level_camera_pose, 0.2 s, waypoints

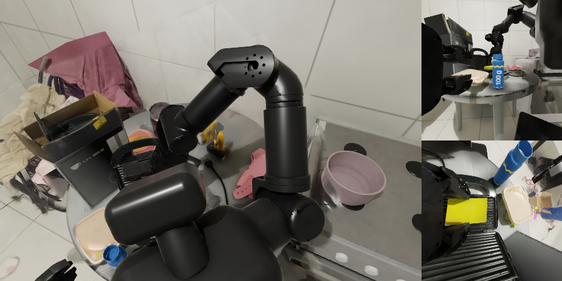R -206 735 383, -35 93 -14, -36 0 93, 67. L -403 704 172, 55 18 81, -10 98 -15, 27. Camera 808, -1 73 68, 100 1 0
R449684346465593486464500593067 L399676293555518581490598485027

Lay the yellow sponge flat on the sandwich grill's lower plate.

R448686346465593486464500593061 L399676293555518581490598485028
